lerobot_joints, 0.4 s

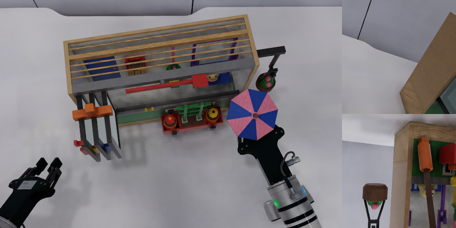R joints 6 105 16 54 -117 -69 157, 370 -142 161, 92 38 2, -38 92 -10, 8. L joints -20 -70 19 -106 73 71 14, 282 239 141, 81 -31 -50, -9 -90 42, 28. Camera 156 4 868, 30 0 -96, -1 -100 0
{"right_j1.pos": 6.2, "right_j2.pos": 105.3, "right_j3.pos": 15.6, "right_j4.pos": 54.2, "right_j5.pos": -116.7, "right_j6.pos": -69.3, "right_j7.pos": 156.6, "right_grip.pos": 14, "left_j1.pos": -20.2, "left_j2.pos": -70.1, "left_j3.pos": 19.4, "left_j4.pos": -106.1, "left_j5.pos": 72.6, "left_j6.pos": 71.4, "left_j7.pos": 13.7, "left_grip.pos": 52}

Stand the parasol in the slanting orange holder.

{"right_j1.pos": 7.7, "right_j2.pos": 108.2, "right_j3.pos": 15.4, "right_j4.pos": 47.7, "right_j5.pos": -116.8, "right_j6.pos": -71.0, "right_j7.pos": 159.7, "right_grip.pos": 0, "left_j1.pos": -20.2, "left_j2.pos": -70.1, "left_j3.pos": 19.4, "left_j4.pos": -106.1, "left_j5.pos": 72.6, "left_j6.pos": 71.4, "left_j7.pos": 13.7, "left_grip.pos": 52}
